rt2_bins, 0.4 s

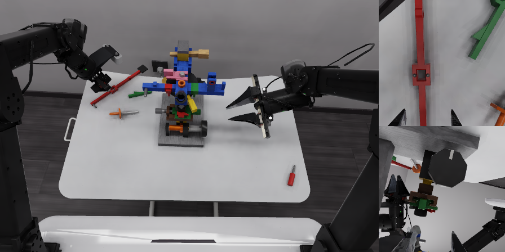R 354 -130 137, -1 88 -47, -97 -12 -21, 31. L 495 259 64, 19 -22 -96, -72 -70 1, 39. Camera 0 -1 700, 48 -2 -88, 1 -100 3

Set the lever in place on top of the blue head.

0 126 121 130 123 123 133 163 135 126 120 129 129 128 143
